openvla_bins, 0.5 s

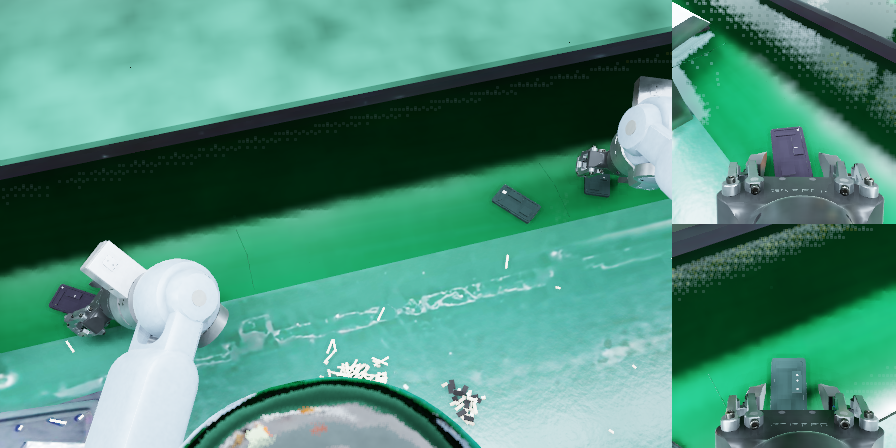R 421 -76 1241, 7 12 99, 98 15 -9, 57. L -369 112 1129, -63 9 77, 46 -76 46, 58. Camera 1021, 0 -52 -85

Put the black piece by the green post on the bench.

126 128 127 128 129 128 1 126 129 128 130 128 128 11
